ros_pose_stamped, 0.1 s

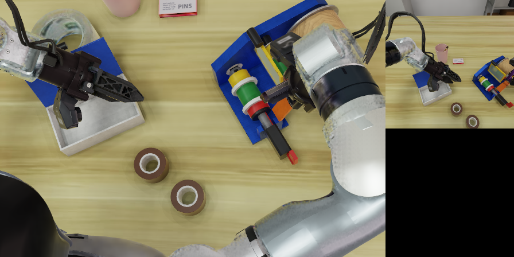R 278 -222 130, 6 23 -97, -55 82 16, 0. L 280 10 144, -14 -76 -64, -30 -58 76, 46. Camera 1 -204 877, 30 15 -94, 6 -99 -14
right_pose: {position: {x: 0.2779, y: -0.2222, z: 0.1302}, orientation: {x: -0.281, y: 0.952, z: 0.103, w: 0.062}}
right_gripper: {position: 0.0000}
left_pose: {position: {x: 0.2796, y: 0.0103, z: 0.1435}, orientation: {x: 0.890, y: -0.166, z: 0.003, w: 0.426}}
left_gripper: {position: 0.0464}

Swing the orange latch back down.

right_pose: {position: {x: 0.2938, y: -0.2453, z: 0.1289}, orientation: {x: -0.303, y: 0.932, z: 0.155, w: 0.128}}
left_pose: {position: {x: 0.2794, y: 0.0101, z: 0.1438}, orientation: {x: 0.889, y: -0.166, z: 0.002, w: 0.426}}
left_gripper: {position: 0.0461}
